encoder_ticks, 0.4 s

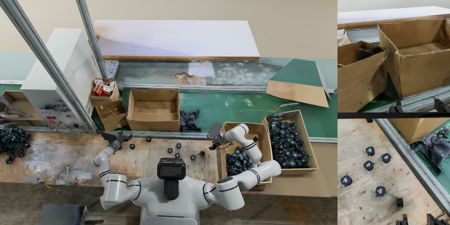R joints 28 71 -95 -100 -104 -93 154, 338 -258 167, 17 22 -96, 85 -53 3, 40. L joints 2 -121 58 95 126 65 -131, 421 328 111, 77 -21 -60, -28 -96 -2, 66. Camera -152 6 1323, 53 2 -85, 3 -100 0
2371,2860,967,912,864,991,3796,40,2066,673,2704,3128,3479,2785,561,66

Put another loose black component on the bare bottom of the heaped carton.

2346,2942,890,959,796,1063,3714,40,2066,673,2704,3128,3479,2785,561,66
